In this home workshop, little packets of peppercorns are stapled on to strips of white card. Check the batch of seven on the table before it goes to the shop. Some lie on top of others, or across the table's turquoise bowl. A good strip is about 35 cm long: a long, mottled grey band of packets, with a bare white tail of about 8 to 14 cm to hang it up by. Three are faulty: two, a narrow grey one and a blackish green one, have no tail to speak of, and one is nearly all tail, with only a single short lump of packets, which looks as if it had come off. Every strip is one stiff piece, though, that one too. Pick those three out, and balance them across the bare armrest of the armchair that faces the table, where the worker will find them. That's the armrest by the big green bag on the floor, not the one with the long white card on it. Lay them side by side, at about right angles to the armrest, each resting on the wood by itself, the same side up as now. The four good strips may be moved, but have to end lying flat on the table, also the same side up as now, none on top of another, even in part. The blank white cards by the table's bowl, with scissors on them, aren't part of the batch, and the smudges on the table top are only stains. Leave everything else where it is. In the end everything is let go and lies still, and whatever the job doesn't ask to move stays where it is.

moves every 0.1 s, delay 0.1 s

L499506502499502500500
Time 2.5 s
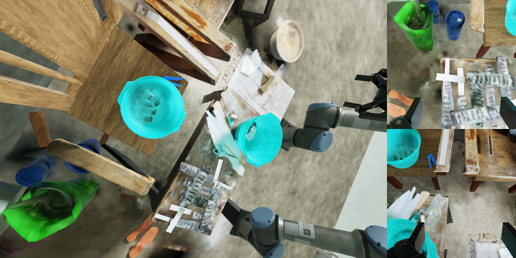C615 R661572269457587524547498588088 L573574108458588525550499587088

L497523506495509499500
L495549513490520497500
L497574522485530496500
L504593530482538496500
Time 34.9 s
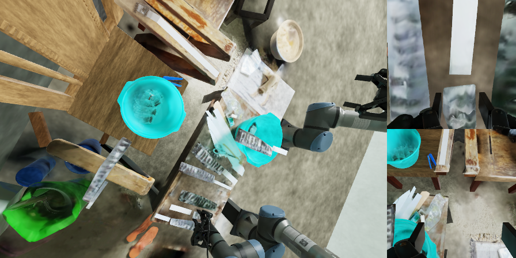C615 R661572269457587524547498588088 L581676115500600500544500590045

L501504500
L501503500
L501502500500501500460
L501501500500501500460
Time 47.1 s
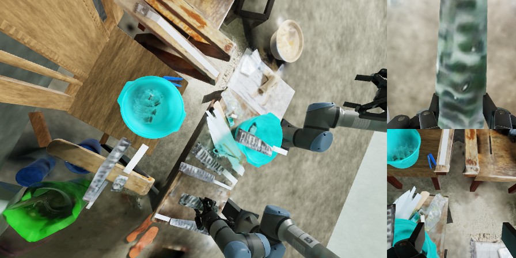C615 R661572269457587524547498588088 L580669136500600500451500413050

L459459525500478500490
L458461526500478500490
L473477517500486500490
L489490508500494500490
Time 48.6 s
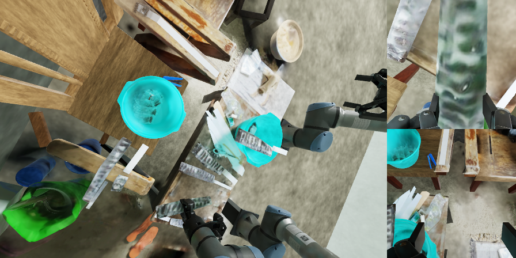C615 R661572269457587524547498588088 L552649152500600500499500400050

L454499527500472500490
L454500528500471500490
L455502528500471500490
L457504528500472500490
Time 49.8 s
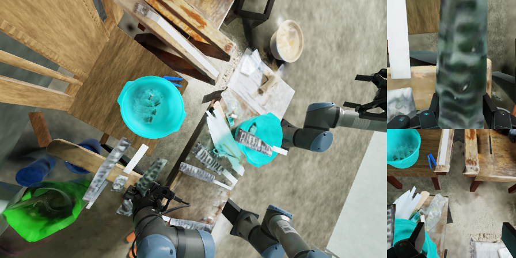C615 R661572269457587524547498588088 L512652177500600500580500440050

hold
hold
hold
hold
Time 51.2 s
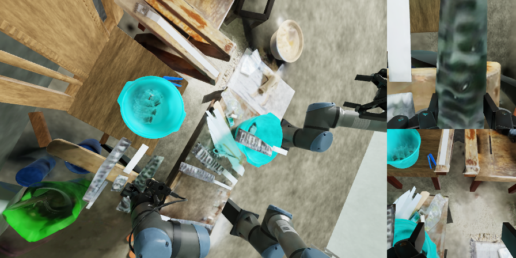C615 R661572269457587524547498588088 L511657178500600500582500443057

L500494500
L500488500
L500480500
L499476500
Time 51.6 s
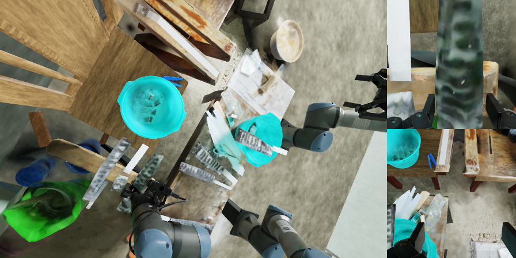C615 R661572269457587524547498588088 L511655178500600500582500443061

L508475502500500500520
L517475504500500500520
L515484504500500500519
L507493502500500500508
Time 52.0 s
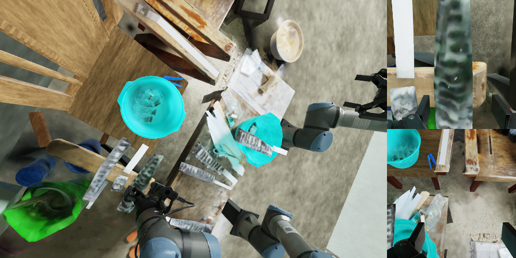C615 R661572269457587524547498588088 L513648179500600500582500443072

hold
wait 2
L509498507500503500500
L535494527500512500500
L573489551500525500500
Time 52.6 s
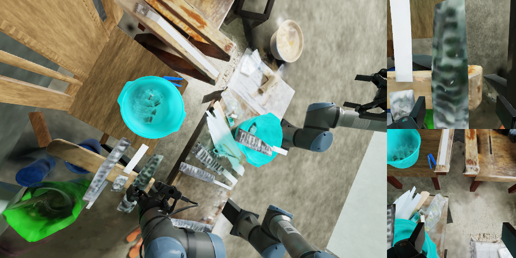C615 R661572269457587524547498588088 L517646181500600500580500441080

L611485569500536500500
L642483573500544500500
L598488546500530500500
L609489537500533500500
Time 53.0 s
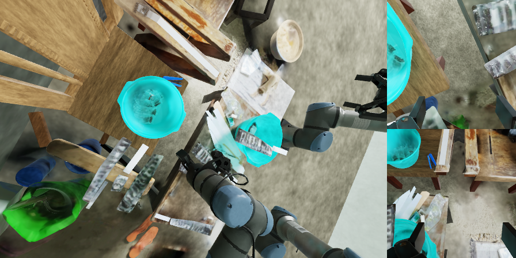C615 R661572269457587524547498588088 L557641204500600499547499412080

L630490530499539500500
L615491525500534501500
L607493511500532501500
L613496501500535500500
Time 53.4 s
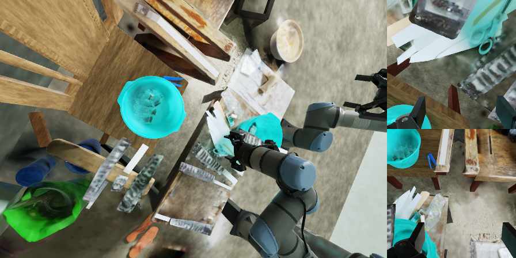C615 R661572269457587524547498588088 L597638215500600499507499400080

L641495494499543500500
L605497487500533500500
L565498488500521500500
L527499494500510500500
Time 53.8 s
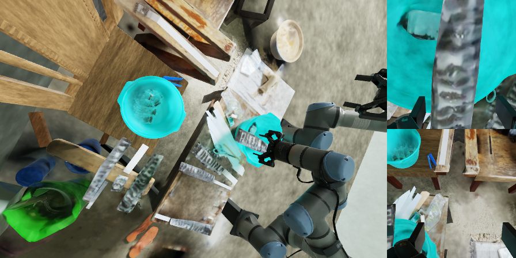C615 R661572269457587524547498588088 L637637213499600498466498406080

L506500498
hold
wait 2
L500506500
L500511500
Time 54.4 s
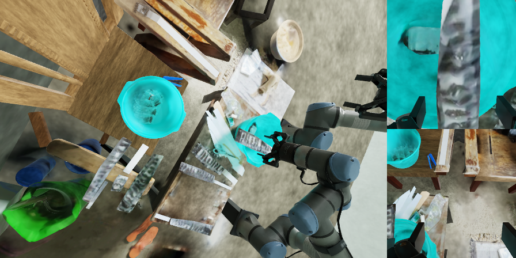C615 R661572269457587524547498588088 L643637212499600499458498409080

L500516500
L500517500501500500500
L500517500
L500517500
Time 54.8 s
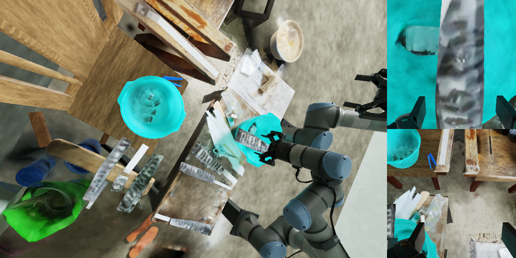C615 R661572269457587524547498588088 L643642212499600499458499409080

L500513500
L500509500
L500505500
L500504500
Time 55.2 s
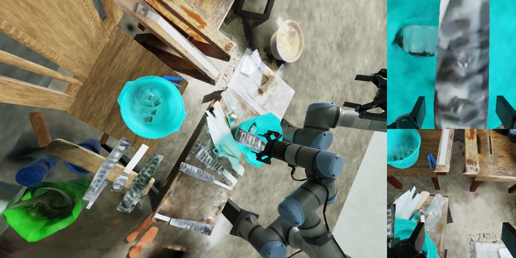C615 R661572269457587524547498588088 L643646212499600500458499409080

L500502500500499499460
L500501500500499499460
L500501500499500500460
L500501500499500500460
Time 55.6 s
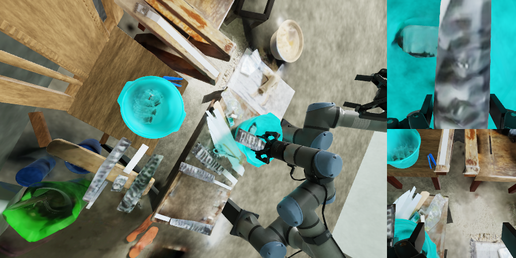C615 R661572269457587524547498588088 L643646212499600500459499409062

L500501500500500500460
L500500500500500500460
L500494499500500500460
L500488499
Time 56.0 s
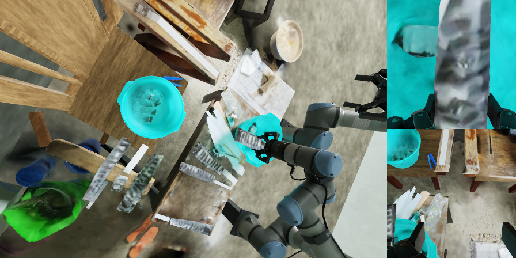C615 R661572269457587524547498588088 L643646212499600499458499409059

L496472496
L491460493
L484455485501497500490
L480460480501495499490
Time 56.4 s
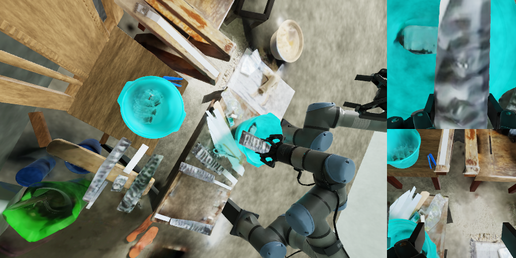C615 R661572269457587524547498588088 L642636210499600499458498409059

L475465475501495499490
L473467474
L482479483
L493491493
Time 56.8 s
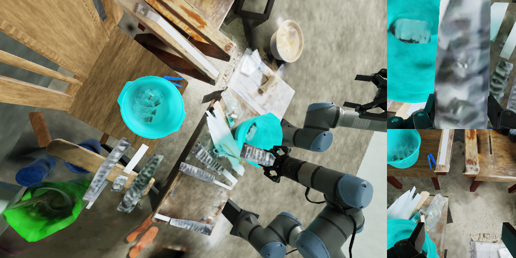C615 R661572269457587524547498588088 L634625202500600499463499407059

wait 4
L493504498
L474516491
L446533479500499500490
L424549463
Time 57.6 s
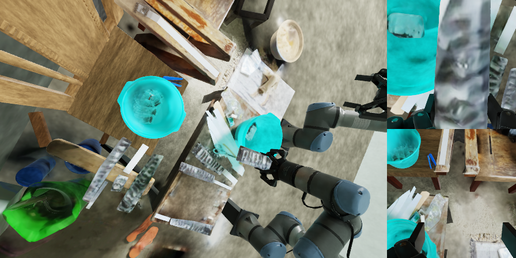C615 R661572269457587524547498588088 L629624199500600500463500407059

L411560447500497500490
L410565431
L416567418500497500490
L429563411500498500490
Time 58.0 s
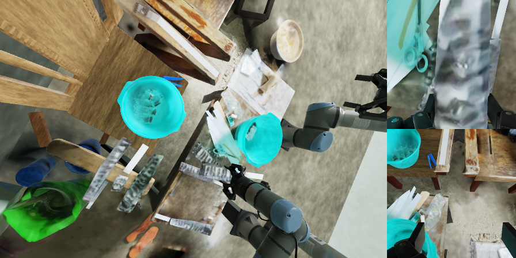C615 R661572269457587524547498588088 L595648178500600500465500406059

L445557411500497500490
L462548419
L476536436500498499490
L488522459
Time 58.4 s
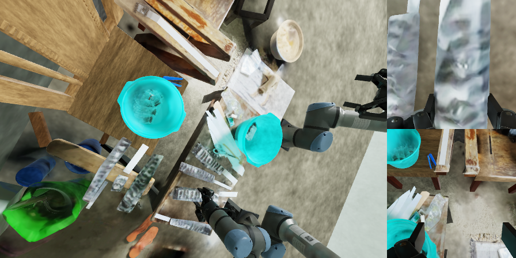C615 R661572269457587524547498588088 L577666149499600500468500405059

L495509482
L499503496
hold
hold
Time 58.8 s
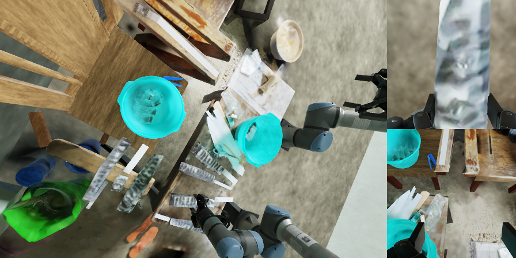C615 R661572269457587524547498588088 L575671139500600500469500405059

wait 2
L499505500
L500511499
L500516499
L501517499
L500513500
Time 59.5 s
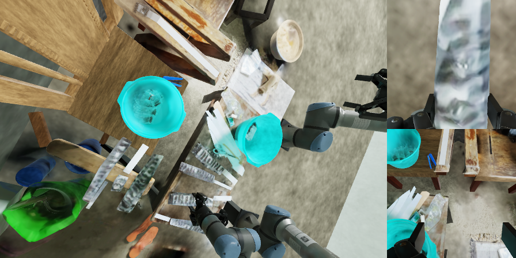C615 R661572269457587524547498588088 L574675139500600500469500405059

L501509499
L501505499
L501504499
L501502500500500500514
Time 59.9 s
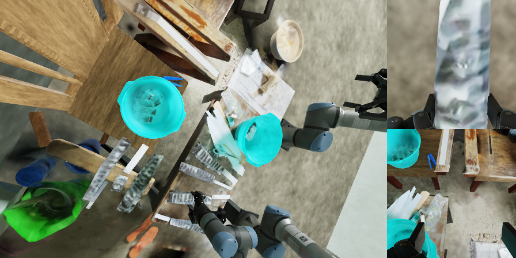C615 R661572269457587524547498588088 L574678139500600500469500405059

L501501500500500500514
L501500499500500500514
L500500499500500500511
L500494499
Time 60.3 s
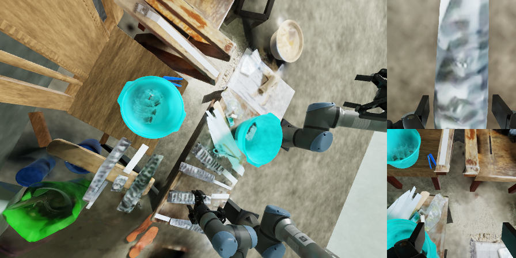C615 R661572269457587524547498588088 L574679139500600500469500405073

L500488500
L500482500
L499480500
L499466500500500500516
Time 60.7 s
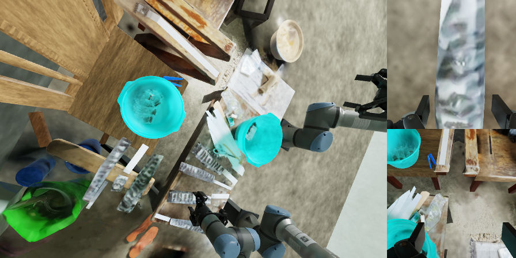C615 R661572269457587524547498588088 L575675139500600500469500405073

L499453500500500500516
L499444500500500501515
L499445500
L499465500
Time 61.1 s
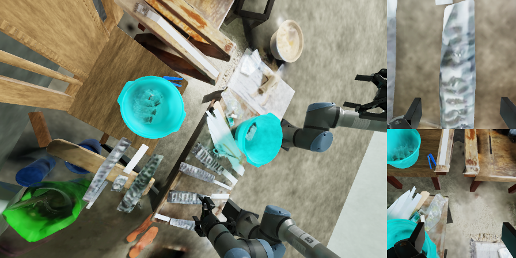C615 R661572269457587524547498588088 L574661139500600500469500405088

L500485500
hold
hold
hold
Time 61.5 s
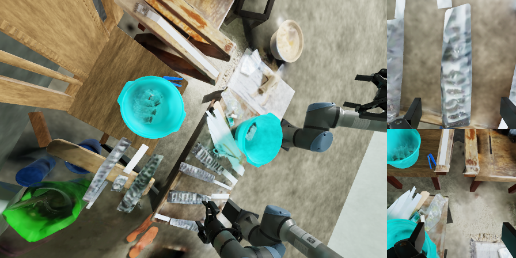C615 R661572269457587524547498588088 L574652139500600500469500405088

hold
hold
hold
hold
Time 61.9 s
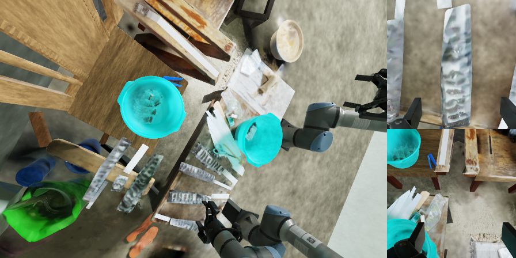C615 R661572269457587524547498588088 L574652139500600500469500405088

hold
hold
hold
hold
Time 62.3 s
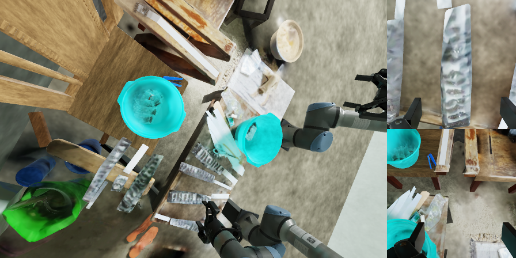C615 R661572269457587524547498588088 L574652139500600500469500405088

hold
hold
hold
hold
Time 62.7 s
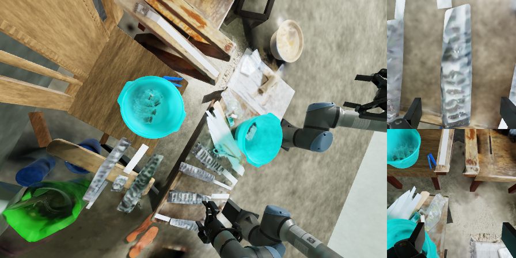C615 R661572269457587524547498588088 L574652139500600500469500405088

done
